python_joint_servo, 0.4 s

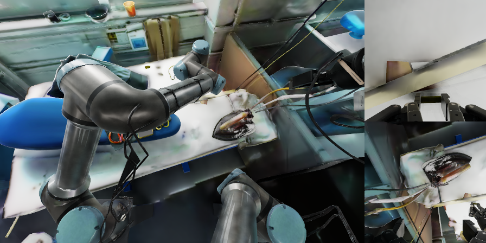R joints 45 -126 111 -95 -71 -42, 373 -372 402, 45 0 -89, 0 100 0, 87. L joints 49 -45 71 -116 -90 -33, 657 -87 24, -1 0 -100, 13 99 0, 35. Camera 73 -1 751, 47 0 -88, -1 -100 -1
right.servo_j([0.779, -2.196, 1.946, -1.663, -1.245, -0.730])
right.gripper.move(0.087)
left.servo_j([0.862, -0.779, 1.233, -2.021, -1.575, -0.574])
left.gripper.move(0.035)

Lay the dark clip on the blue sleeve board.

left.servo_j([0.890, -0.955, 1.317, -1.930, -1.575, -0.545])
left.gripper.move(0.000)
